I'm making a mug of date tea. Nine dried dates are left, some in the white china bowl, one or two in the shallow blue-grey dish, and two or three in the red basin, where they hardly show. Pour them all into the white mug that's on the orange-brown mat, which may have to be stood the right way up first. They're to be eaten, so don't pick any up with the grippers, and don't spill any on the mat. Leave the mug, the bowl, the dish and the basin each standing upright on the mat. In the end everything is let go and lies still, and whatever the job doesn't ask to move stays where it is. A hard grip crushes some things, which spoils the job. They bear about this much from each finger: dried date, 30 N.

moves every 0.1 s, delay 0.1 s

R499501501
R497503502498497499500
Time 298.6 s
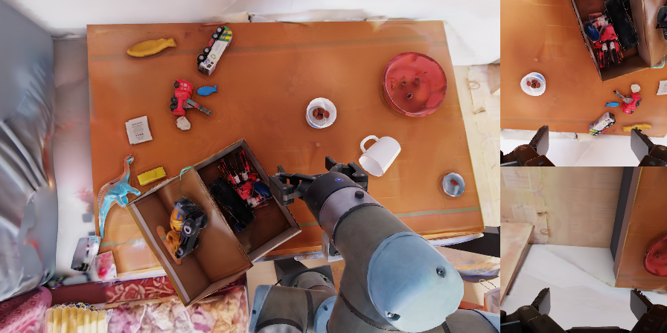C582 R756639309494587549401502485087 L535637268490588547401498483088

R492507505497494498500
R488511507495490496500
R483514510494487495500
R478518512492484494500
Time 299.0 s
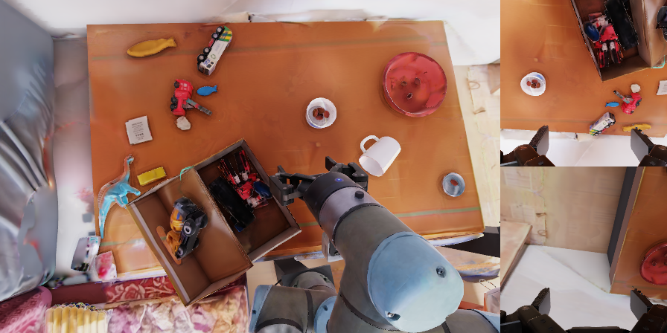C582 R752642311493590543403505474087 L535637268490588547401498483088

R472521514491481492500
R466525515490478491500
R459529516490475489500
R452532516490473488500
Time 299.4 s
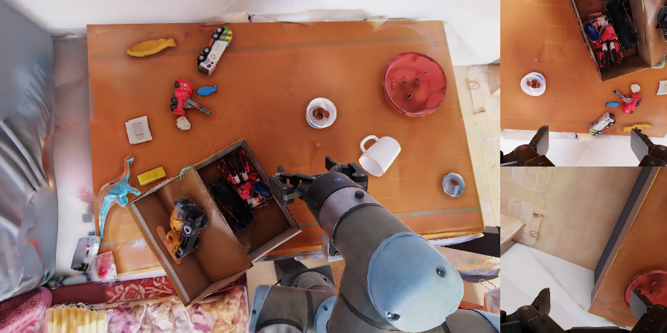C582 R740651317493595529415510449087 L535637268490588547401498483088

R445535515490471486500
R438538512491470484500
R431540508492468483500
R425542503492466482500
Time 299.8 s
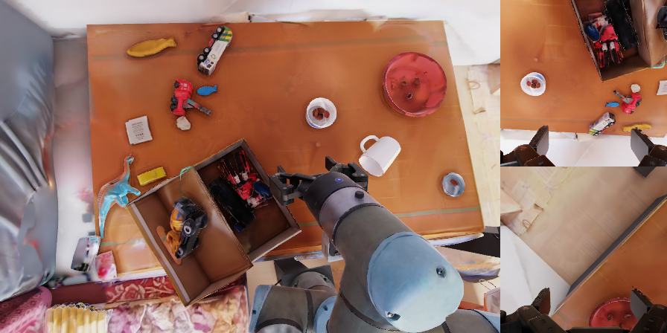C582 R718665321504598517443516419087 L535637268490588547401498483088

R420544497493465481500
R416546490495465481500
R413547481496465481500
R411547473497464480500
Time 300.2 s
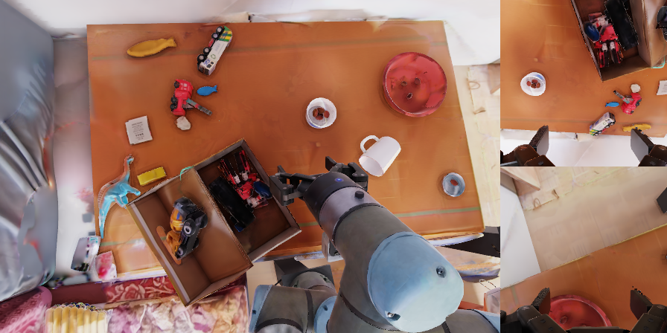C582 R688682318521597515488518402087 L535637268490588547401498483088

R412547465499464480500
R414546458501465481500
R419545452502467482500
R424543447503468483500
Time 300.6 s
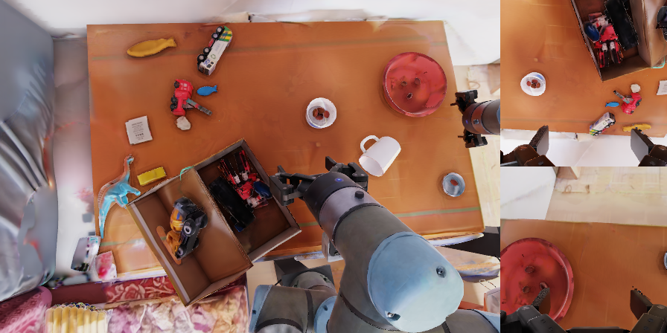C582 R656699304535589528536514408087 L535637268490588547401498483088

R432541443503469484500
R439538441504472485500
R447535442504474487500
R455531446505477489500
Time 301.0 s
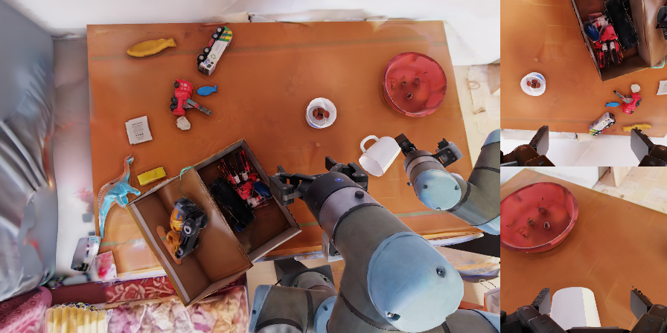C582 R633713283538580546569508428087 L535637268490588547401498483088

R465526452504481491500
R473521460504485492500
R481516470502489495500
R488510482501493497500
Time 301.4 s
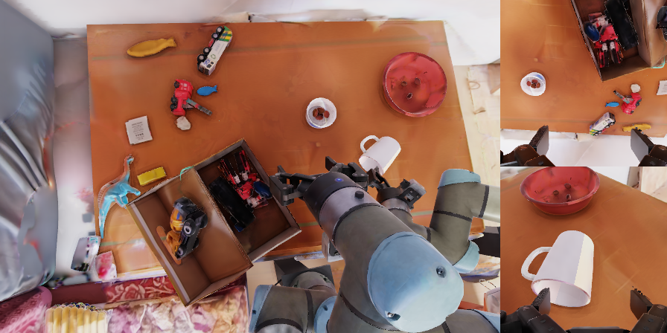C582 R623721269536575556582503443087 L535637268490588547401498483088

R495504492501497499500
R499501498
hold
hold
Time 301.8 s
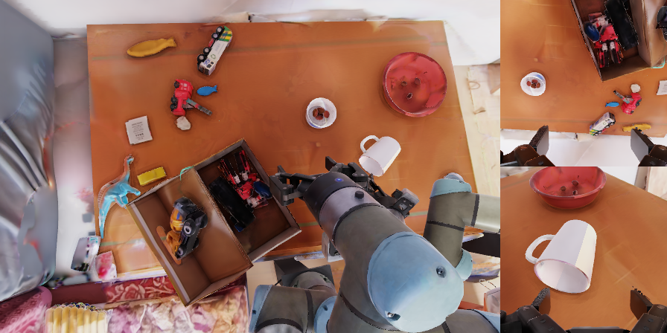C582 R621722265534573559585503447087 L535637268490588547401498483088

hold
R502505503500500500460
R505509507500500500460
R507511511500500500460
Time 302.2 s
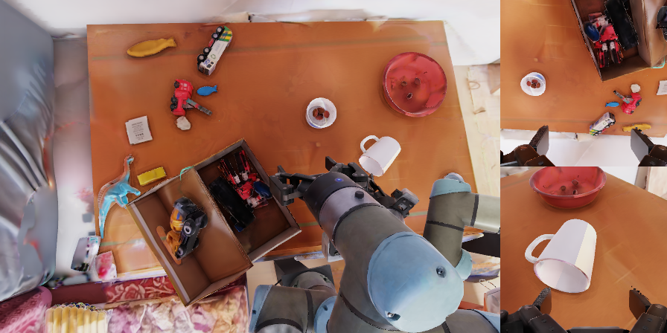C582 R621724266534573559585503447070 L535637268490588547401498483088

R507511512500500500469
R507511511500500500484
R506510510500500500495
R506510510
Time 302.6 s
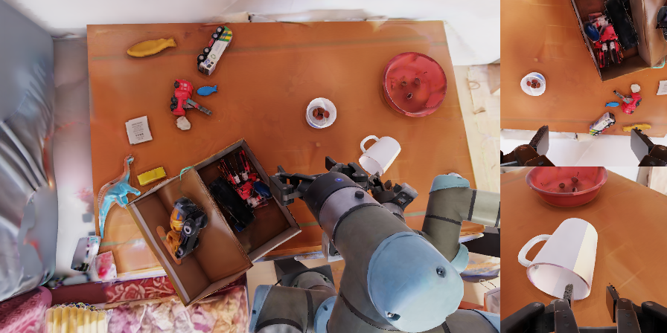C582 R624727270534573559585503447040 L535637268490588547401498483088

R505511510
R506512510
R505510509
R505509508
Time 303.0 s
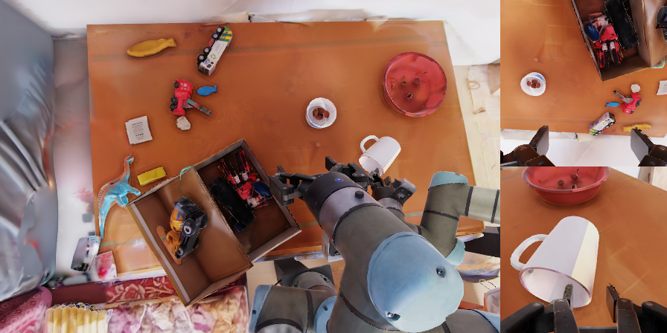C582 R626731273534573559585503447040 L535637268490588547401498483088

R504508507
R503505505500500499460
R501502503500500499460
R500500501500500500461
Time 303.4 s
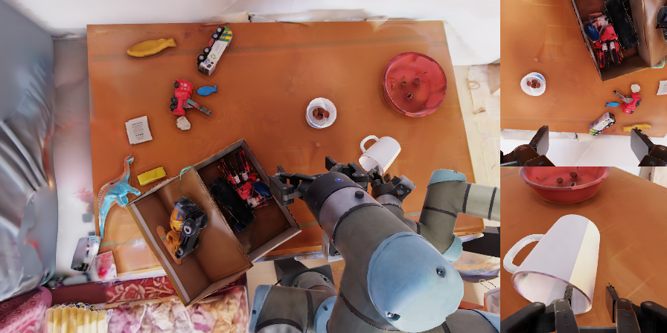C582 R627733275535573559585502447023 L535637268490588547401498483088

R500500501500500500477
R500500501500500500487
R500499501500500500487
R500500501500500501488
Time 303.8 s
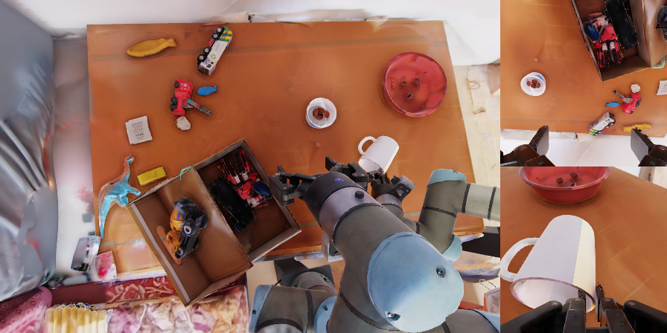C582 R627733275535573559585502447012 L535637268490588547401498483088

hold
hold
hold
hold
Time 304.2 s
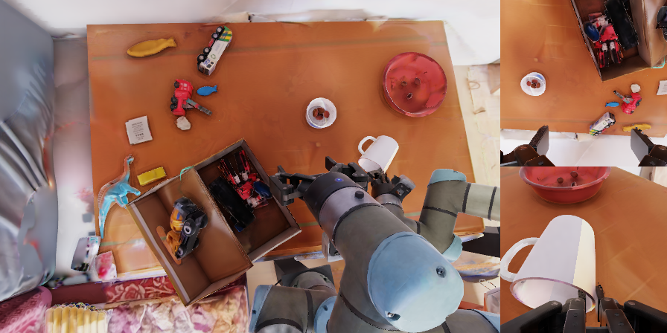C582 R627734275534573559585503447012 L535637268490588547401498483088

R499493500498501503490
R498487500496503507490
R497482500492505514490
R497482500490506518490
R497483501489506520490
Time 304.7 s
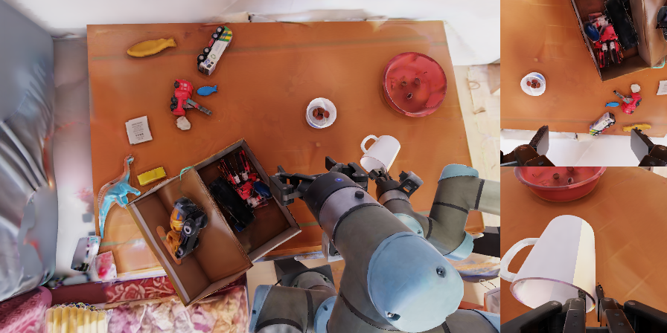C582 R626729275528581552582508443012 L535637268490588547401498483088

R497484501490506519490
R497485501490506519490
R498485501490506519490
R499490502494504512490
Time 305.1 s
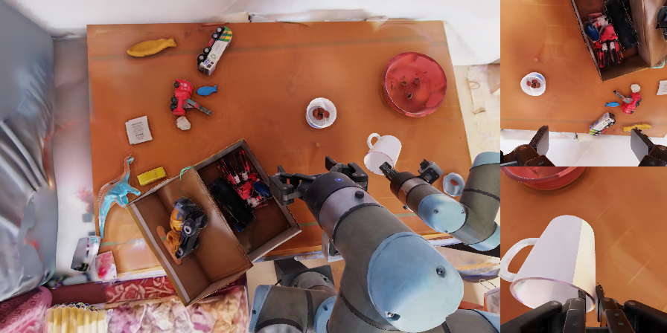C582 R625724275510592539574519435012 L535637268490588547401498483088

R499495501498502505490
hold
hold
hold
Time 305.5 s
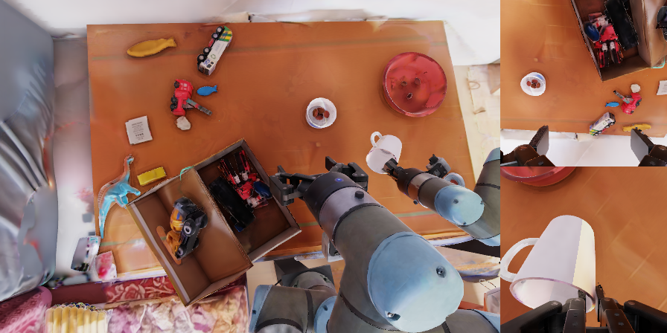C582 R625722275504594535570522432012 L535637268490588547401498483088

hold
R499498500497501503490
R499495501495502507490
R500492502491505512490
R500491502490506515490
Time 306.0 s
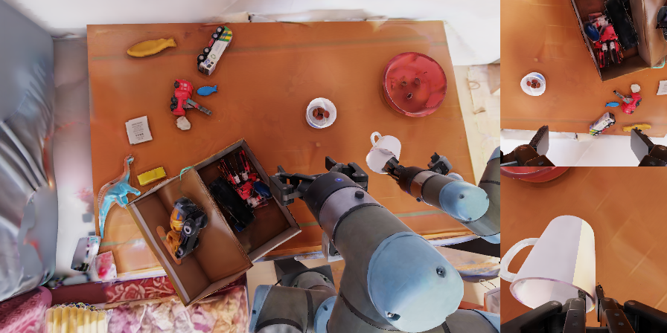C582 R625721275498595530567523430012 L535637268490588547401498483088

R501491502488507517490
R501492502488507517490
R501492503488507517490
R501492503488507517490
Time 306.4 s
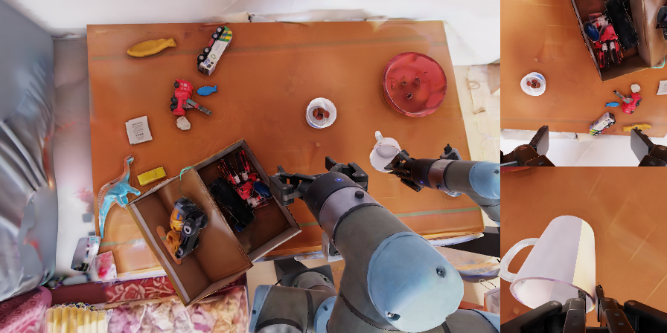C582 R625718276479597515555525420012 L535637268490588547401498483088

R502492504488507518490
R502493504488508517490
R502495504488507517490
R503497503488507517490
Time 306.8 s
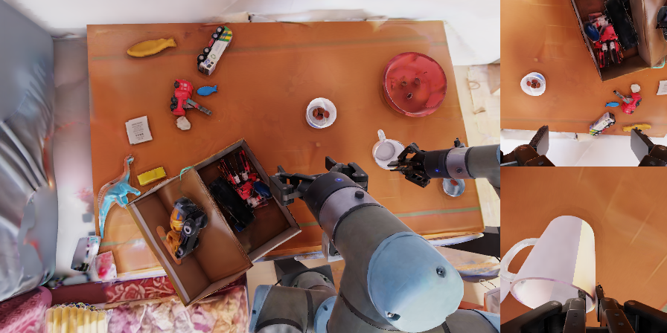C582 R625716277459591504542522412012 L535637268490588547401498483088

R504499504488507517490
R504501504488507517490
R504504505488507517490
R504508504488507517490
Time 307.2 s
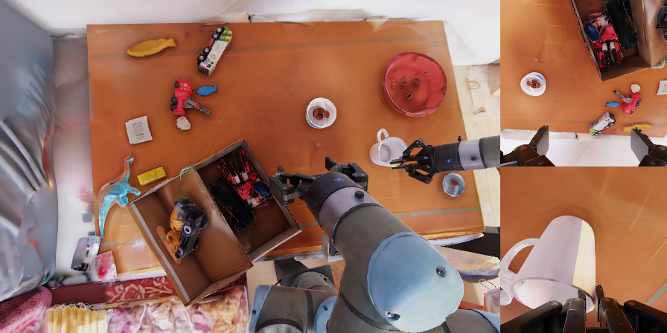C582 R627716279440580495530516406012 L535637268490588547401498483088

R503506503492505511490
R502503501497502505490
R500500500500500500520
R500501500500500500520
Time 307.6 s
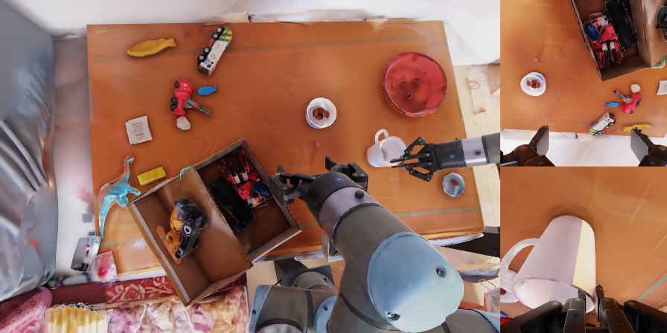C582 R628718279432573492524513404012 L535637268490588547401498483088

R500501500500500500520
R500501500500500500510
R511489501
R521478503
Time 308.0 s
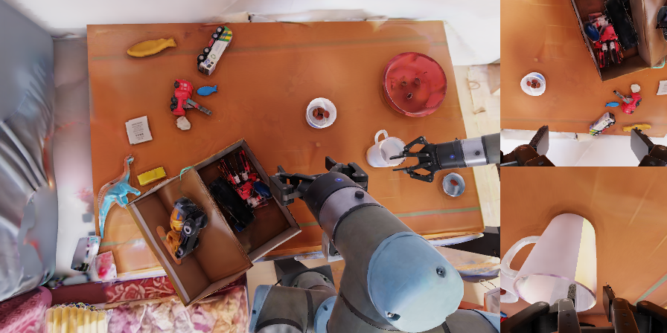C582 R628717279433574492524512404031 L535637268490588547401498483088

R521456503500500500540
R513444502500500500540
R505458501500500501540
R502482501501500501540
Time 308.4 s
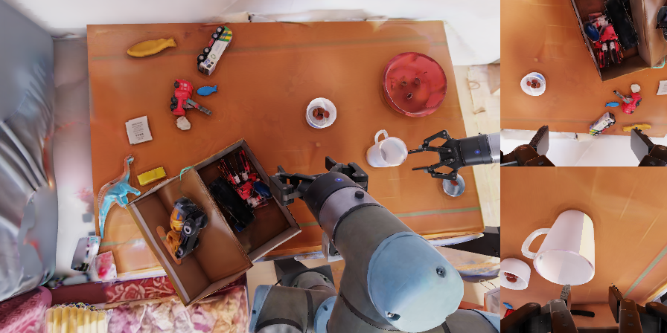C582 R634700280433573492524512404057 L535637268490588547401498483088

R500501500500500500530
R500500500500500500519
R500500499500500500507
hold
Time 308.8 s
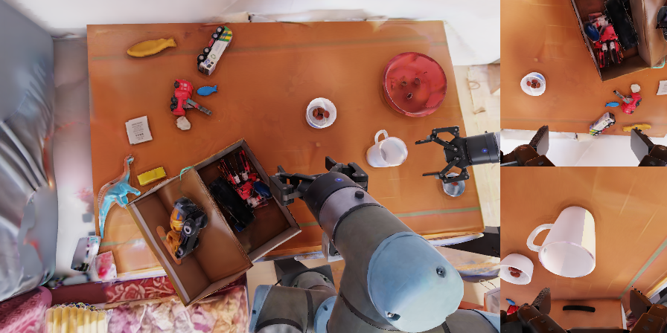C582 R634700280432573492524512404087 L535637268490588547401498483088

hold
hold
hold
R502504499499501498500
R506514498495504493500
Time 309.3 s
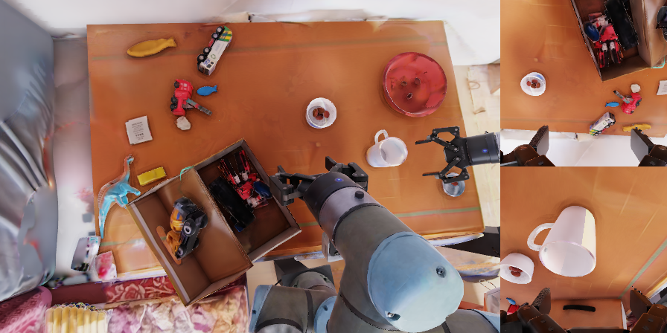C582 R634701280433573493524512404087 L535637268490588547401498483088

R514528495491507486500
R522541492487511478500
R533549488486514471500
R542552484486516466500
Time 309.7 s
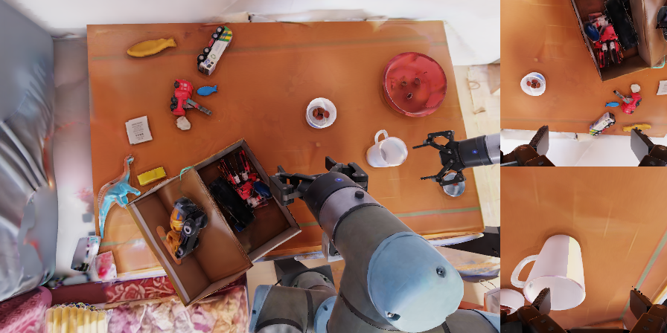C582 R642714277452587488512493401087 L535637268490588547401498483088

R552550481487516463500
R559543480490516460500
R565534481494515459500
R565522483498512459500
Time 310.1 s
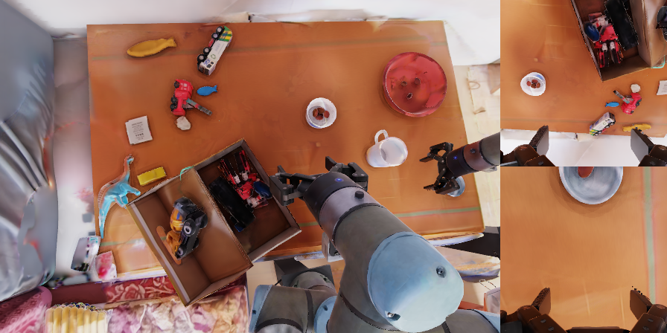C582 R663730270496598481484481403087 L535637268490588547401498483088

R562512487500510462500
R554503492503507466500
R545498496504504472500
R533495498504502479500
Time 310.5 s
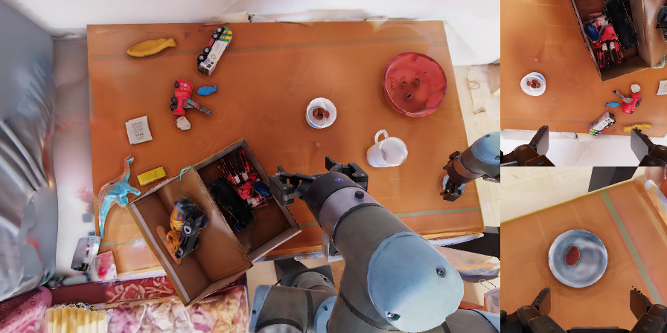C582 R684733266538591482468494405087 L535637268490588547401498483088

R520496500503501487500
R508498500502500495500
hold
hold
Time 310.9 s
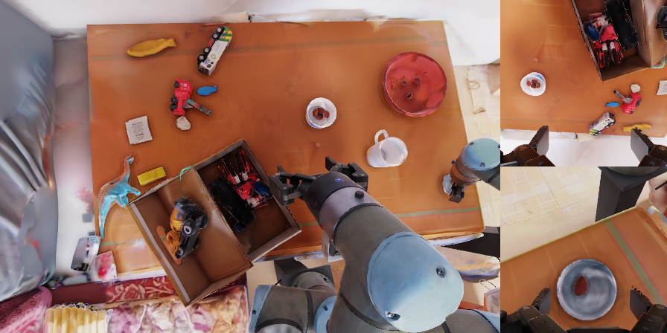C582 R689732266547587484467500405087 L535637268490588547401498483088

hold
hold
R503505500
R507510499
R509512499
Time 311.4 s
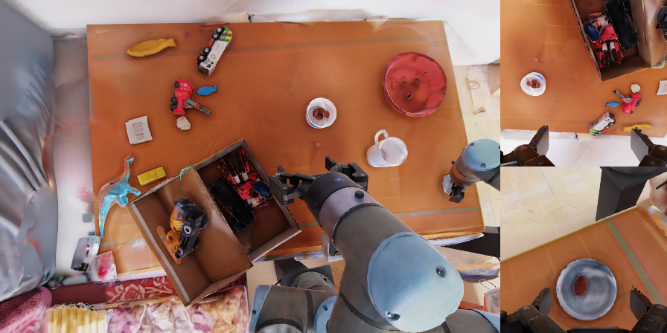C582 R690733266547587484467500405087 L535637268490588547401498483088

R509513499
R508513499
R509515498
R506510498
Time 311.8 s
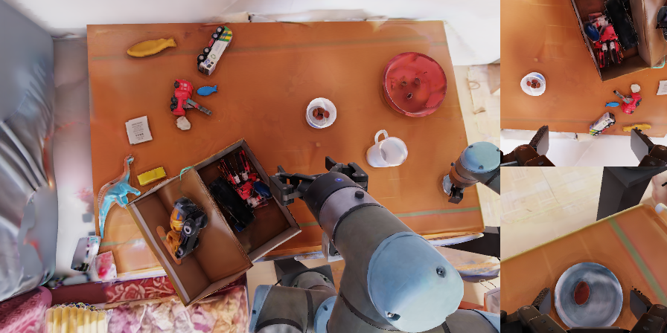C582 R693738265547587484468500405087 L535637268490588547401498483088

R505509499
R505508499
R505508499
R504505499
